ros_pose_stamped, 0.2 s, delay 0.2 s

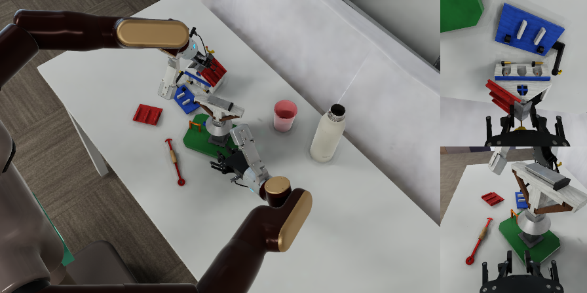R 531 -42 100, 5 87 -48, 100 -7 -2, 22. L 662 241 104, 46 17 -87, -34 94 1, 26. Camera 154 -519 1218, 30 39 -87, 80 -60 0
right_pose: {position: {x: 0.5311, y: -0.0422, z: 0.1000}, orientation: {x: -0.632, y: -0.585, z: -0.365, w: 0.352}}
right_gripper: {position: 0.0218}
left_pose: {position: {x: 0.6623, y: 0.2408, z: 0.1042}, orientation: {x: -0.168, y: 0.953, z: 0.048, w: 0.248}}
left_gripper: {position: 0.0264}

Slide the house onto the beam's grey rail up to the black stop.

right_pose: {position: {x: 0.5313, y: -0.0421, z: 0.1000}, orientation: {x: -0.633, y: -0.585, z: -0.365, w: 0.352}}
right_gripper: {position: 0.0231}
left_pose: {position: {x: 0.6524, y: 0.2276, z: 0.1737}, orientation: {x: -0.175, y: 0.950, z: 0.045, w: 0.254}}
left_gripper: {position: 0.0000}
